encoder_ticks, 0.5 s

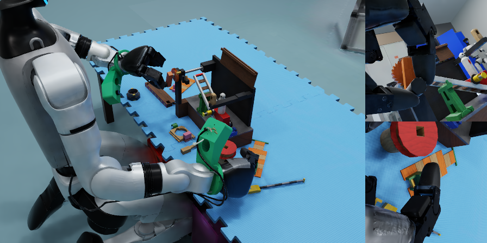R joints 0 -21 -9 17 2 10 3, 324 -208 75, 43 84 -34, 89 -46 0, 60, tips 2 49 128, -1 120 121, -42 46 51. L joints -24 52 -54 8 66 -8 58, 301 69 117, 61 -43 -66, 8 86 -50, 14, tips -4 -79 126, -5 -100 122, -46 -48 60. Camera -94 -681 655, 41 67 -62, 85 -53 0
2051,1806,1943,2243,2074,2165,2085,60,2,49,128,-1,120,121,-42,46,51,1773,2645,1434,2142,2803,1962,2707,14,-4,-79,126,-5,-100,122,-46,-48,60

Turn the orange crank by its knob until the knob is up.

2051,1806,1943,2243,2074,2165,2085,67,2,50,128,-1,119,121,-42,46,51,1763,2719,1461,2114,2757,1913,2715,0,-4,-79,126,-5,-100,122,-46,-48,60
